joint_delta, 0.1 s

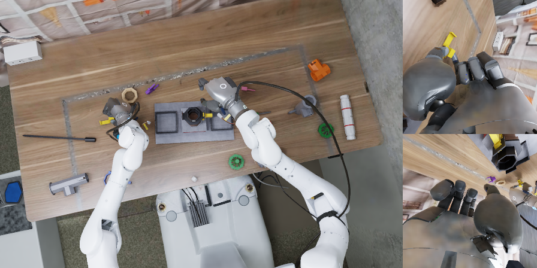R joints -31 -36 -34 -119 -45 -29 42, 617 -53 221, 22 33 -92, -97 15 -18, 25, tips -47 -141 238, -46 -176 237, -11 -127 172, 11 -127 167, 23 -134 139. L joints 19 33 51 -81 87 6 -55, 643 311 40, -5 76 -65, 100 6 0, 8, tips -65 155 216, -67 172 218, -32 148 127, -13 151 125, 2 166 111. Camera 290 20 1384, 16 -3 -99, -21 -98 0

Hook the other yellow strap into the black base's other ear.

R500500500500500500500502t500500500 L492517487460491487471492r500500500
